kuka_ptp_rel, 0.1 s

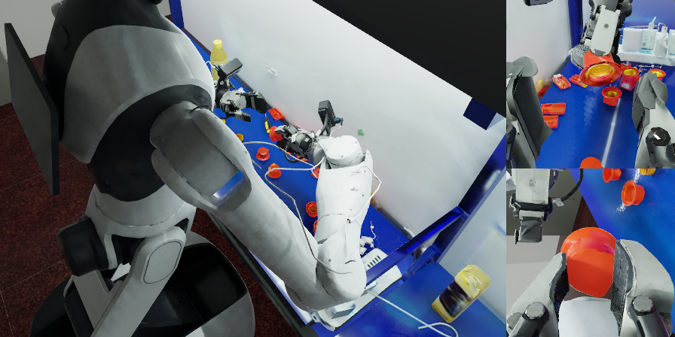R joints -53 -39 38 -102 26 -5 53, 333 -32 186, -3 94 -35, 30 -33 -90, 28. L joints 63 -36 -26 -97 62 -25 44, 317 60 210, 25 -95 17, -97 -26 0, 57. Camera -170 -635 941, 37 54 -75, 82 -57 0

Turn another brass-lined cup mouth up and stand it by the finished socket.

R: PTP_REL {A1 -1.37, A2 -1.03, A3 0.44, A4 1.67, A5 2.61, A6 -1.77, A7 -0.19}
R: GRIP(14.0)
L: PTP_REL {A1 0.00, A2 -0.05, A3 0.00, A4 0.03, A5 0.03, A6 -0.01, A7 0.01}
L: GRIP(57.3)
